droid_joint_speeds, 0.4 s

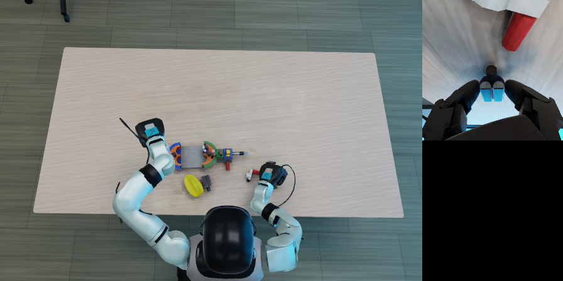R joints -33 -27 61 23 -72 71 16, 278 -214 20, -1 -50 -87, 100 -1 0, 32, tips -12 62 127, -11 102 125, -47 42 56. L joints -122 71 -108 -8 -32 67 -3, 353 236 257, 0 1 -100, 98 20 0, 0, tips 8 77 122, 7 83 125, 46 40 54. Camera 59 57 1200, 30 0 -95, 3 -100 1

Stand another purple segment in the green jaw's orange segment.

[0.03, -0.35, 0.09, -0.84, -0.15, 0.12, 0.52, 1.00, 0.000, 0.000, 0.000, 0.000, 0.000, 0.000, 0.000, 0.000, 0.000, 0.00, 0.00, 0.00, 0.00, 0.00, 0.00, 0.00, 1.00, 0.000, 0.000, 0.000, 0.000, 0.000, 0.000, 0.000, 0.000, 0.000]
